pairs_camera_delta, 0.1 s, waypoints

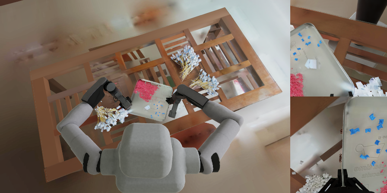R 185 49 1268, -16 28 95, -95 -31 -7, 3. L -118 69 1209, 41 53 74, -72 69 -9, 32. Camera 1274, -1 -32 -95

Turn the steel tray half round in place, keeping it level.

R: position x=+4 y=-16 z=+5 rotation rx=-0.1 ry=-1.6 rz=-4.9 grip=-3 | L: position x=+4 y=+1 z=+3 rotation rx=+1.5 ry=+0.9 rz=+4.5 grip=-1
